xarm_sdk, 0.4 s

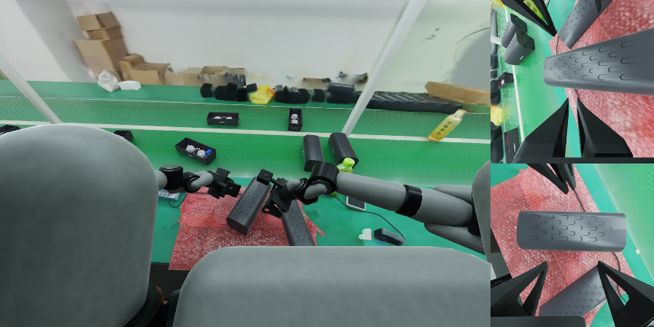R 393 -31 120, 23 46 -86, 89 -45 0, 84. L 450 97 120, 23 -64 -73, -74 37 -56, 13. Base. Camera 64 61 648, 70 -1 -71, 0 -100 1
right.set_servo_cartesian([392.8, -31.3, 120.3, -179.7, -31.0, 62.9])
right.set_gripper_position(797)
left.set_servo_cartesian([449.7, 97.1, 120.0, -142.6, -23.1, -133.5])
left.set_gripper_position(119)
base.move(0.0, 0.0, 0.0)

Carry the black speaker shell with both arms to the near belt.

right.set_servo_cartesian([394.6, -29.7, 118.4, -179.9, -31.2, 62.9])
right.set_gripper_position(795)
left.set_servo_cartesian([451.6, 94.2, 117.0, -141.8, -23.1, -134.2])
left.set_gripper_position(126)
